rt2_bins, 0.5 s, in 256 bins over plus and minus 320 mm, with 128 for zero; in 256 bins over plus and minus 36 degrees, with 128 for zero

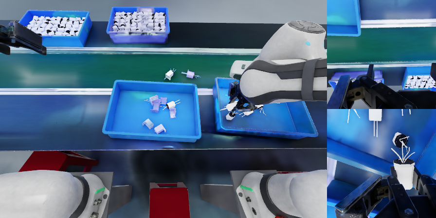R 321 -258 130, -2 1 -100, -95 -32 2, 27. L 344 399 387, 44 2 -90, -1 100 2, 88. Camera 35 52 655, 46 -2 -89, -1 -100 2

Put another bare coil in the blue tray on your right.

0 130 72 123 127 128 102 255 128 128 128 128 128 128 1
